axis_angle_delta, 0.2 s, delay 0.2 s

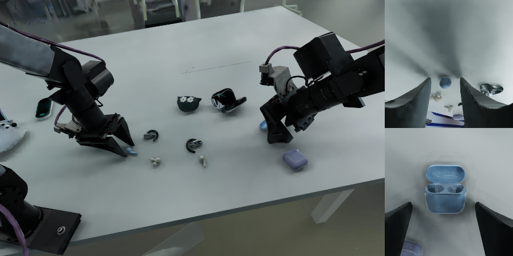R 326 -117 19, 35 51 -79, 81 -58 -1, 83. L 223 284 14, -4 -20 -98, 100 -8 -3, 37. Camera -85 -7 427, 68 21 -70, 19 -98 -10

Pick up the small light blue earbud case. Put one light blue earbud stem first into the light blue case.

right position: 0.8 0.7 0.7; rotation: 0.77 -0.63 -0.02 1.1; gripper: 8.3
left position: -0.1 -0.1 -0.1; rotation: -0.12 0.03 -0.99 1.0; gripper: 3.8
